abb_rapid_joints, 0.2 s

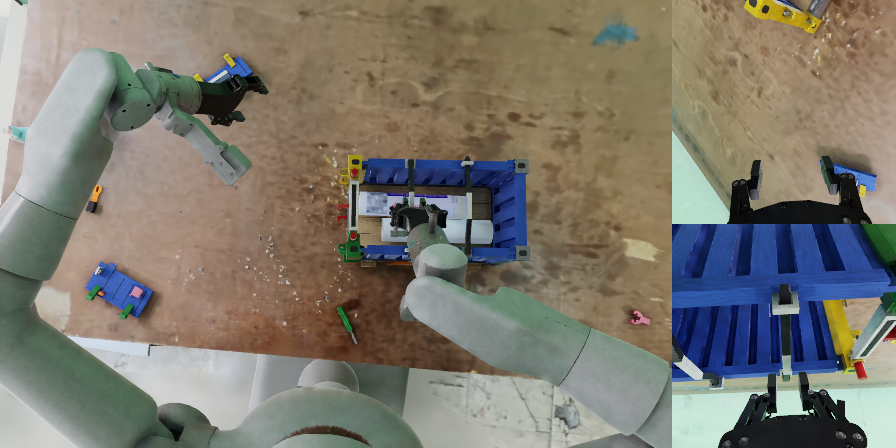R joints 138 34 -122 -118 -4 -15 59, 420 -76 257, 50 8 -86, -14 99 1, 21. L joints -122 49 120 -73 -29 -28 -62, 542 226 289, 31 -45 -83, -62 57 -54, 59. Camera 265 32 1150, 12 2 -99, 16 -99 0
T_ROB_R: MoveAbsJ [137.9,34.0,-121.7,-118.0,-4.3,-15.4,58.6], vmax, fine, tool0;
T_ROB_R: g_MoveTo 21.4;
T_ROB_L: MoveAbsJ [-122.2,48.7,120.0,-73.4,-29.1,-28.1,-61.8], vmax, fine, tool0;
T_ROB_L: g_MoveTo 59.2;

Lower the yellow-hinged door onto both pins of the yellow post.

T_ROB_R: MoveAbsJ [139.1,33.4,-122.9,-118.0,-3.9,-15.3,57.6], vmax, fine, tool0;
T_ROB_R: g_MoveTo 21.6;
T_ROB_L: MoveAbsJ [-122.7,44.2,125.2,-71.3,-26.2,-27.8,-59.3], vmax, fine, tool0;
T_ROB_L: g_MoveTo 60.5;
